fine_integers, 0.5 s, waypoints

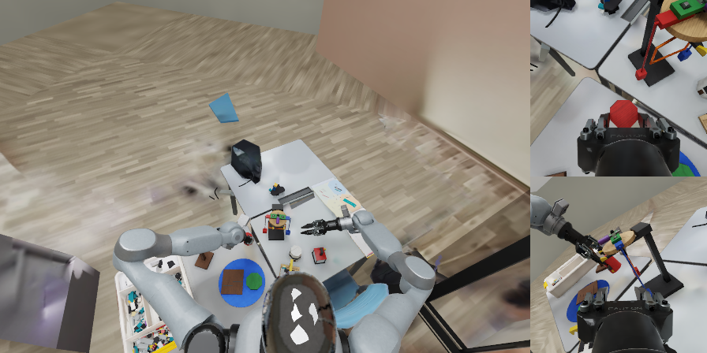R 527 -114 172, -4 93 -36, 86 -15 -49, 50. L 490 167 129, 38 -14 -92, -44 -90 -4, 49. Camera -56 63 1292, 64 2 -77, 5 -100 1
52678,-11408,17243,-17225,-10067,-6397,5038,49030,16712,12883,29425,-6956,6281,4886

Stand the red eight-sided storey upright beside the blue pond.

52678,-11408,17243,-17223,-10049,-6421,4974,49412,18545,9640,29960,-5851,4724,621
